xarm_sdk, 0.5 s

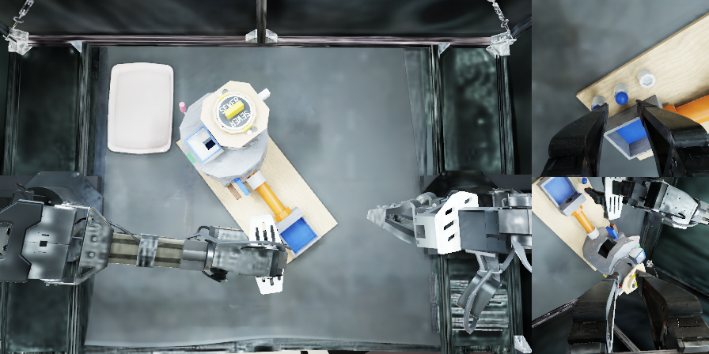R 3 -164 352, 1 68 -73, -18 72 67, 18. L -75 -18 50, 0 -2 -100, 99 14 -1, 30. Camera 7 6 846, 10 -2 -99, 0 -100 2
right.set_servo_cartesian([3.4, -164.1, 352.1, 137.3, 7.3, -172.7])
right.set_gripper_position(239)
left.set_servo_cartesian([-74.7, -17.6, 50.2, -179.7, 1.1, 97.8])
left.set_gripper_position(404)

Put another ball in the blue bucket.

right.set_servo_cartesian([3.1, -164.1, 352.2, 137.3, 7.3, -172.7])
right.set_gripper_position(251)
left.set_servo_cartesian([-73.4, -16.1, 41.9, -179.9, 0.2, 97.8])
left.set_gripper_position(416)
